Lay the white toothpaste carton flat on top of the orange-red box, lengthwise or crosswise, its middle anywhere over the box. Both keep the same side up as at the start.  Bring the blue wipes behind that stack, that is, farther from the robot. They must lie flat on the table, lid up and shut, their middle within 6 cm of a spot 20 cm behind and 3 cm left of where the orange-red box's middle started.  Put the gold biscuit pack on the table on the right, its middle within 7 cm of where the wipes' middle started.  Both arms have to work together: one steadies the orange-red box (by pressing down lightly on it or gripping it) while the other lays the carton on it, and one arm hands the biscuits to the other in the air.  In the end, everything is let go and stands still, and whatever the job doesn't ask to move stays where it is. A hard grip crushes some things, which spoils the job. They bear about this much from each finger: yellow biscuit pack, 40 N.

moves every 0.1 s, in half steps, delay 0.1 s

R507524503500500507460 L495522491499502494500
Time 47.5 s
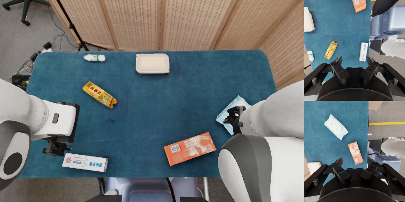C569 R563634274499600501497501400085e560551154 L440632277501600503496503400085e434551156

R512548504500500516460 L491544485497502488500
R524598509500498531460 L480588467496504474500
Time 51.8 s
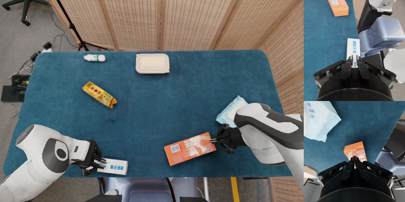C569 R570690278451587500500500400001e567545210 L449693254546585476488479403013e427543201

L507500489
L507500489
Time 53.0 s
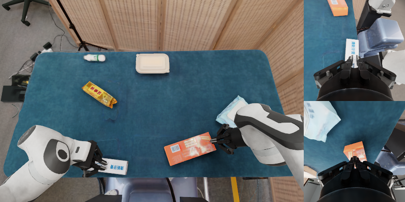C569 R570690278450587500500500400001e567545210 L450694252547585475490477403013e427543201

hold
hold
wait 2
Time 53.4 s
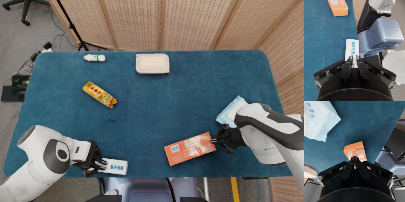C569 R570690278450587500500500400001e567545210 L450694252547585475490477403013e427543201

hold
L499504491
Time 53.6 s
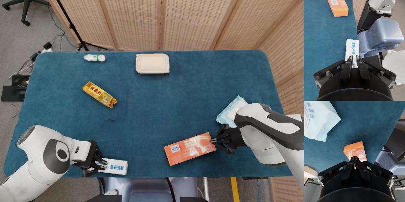C569 R570690278450587500500500400001e567545210 L450693252547585475490477403013e427543200

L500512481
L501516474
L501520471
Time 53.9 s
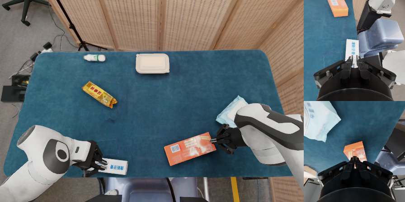C569 R570690278450587500500500400001e567545210 L450693252547585475489477403013e427543200

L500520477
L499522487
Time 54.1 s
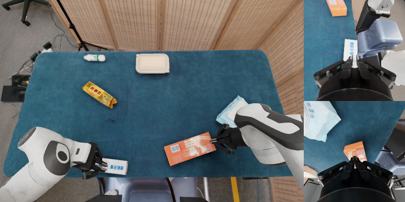C569 R570690278450587500500500400001e567545210 L451694250547584474489476403013e427543200

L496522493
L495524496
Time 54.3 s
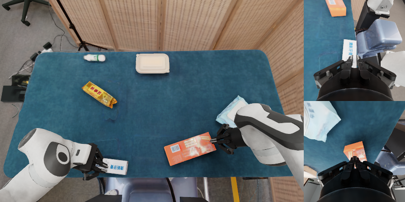C569 R570690278450587500500500400001e567545210 L451694249548584474490476404013e427543200

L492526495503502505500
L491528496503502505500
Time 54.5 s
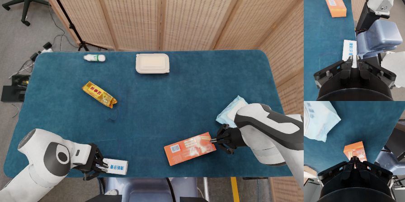C569 R570690278450587500500500400001e567545210 L451694249549583474490476403013e427543201

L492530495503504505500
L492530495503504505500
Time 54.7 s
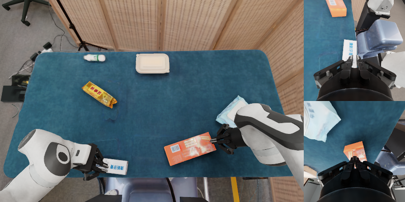C569 R570690278450587500500500400001e567545210 L451695249549583475490476403013e427543201

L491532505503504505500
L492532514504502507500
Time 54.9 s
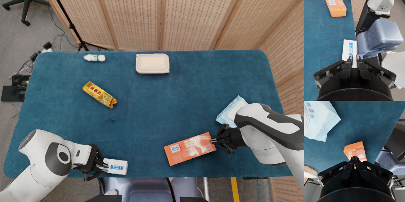C569 R570690278450587500500500400001e567545210 L452695249549583475490477403013e428543202

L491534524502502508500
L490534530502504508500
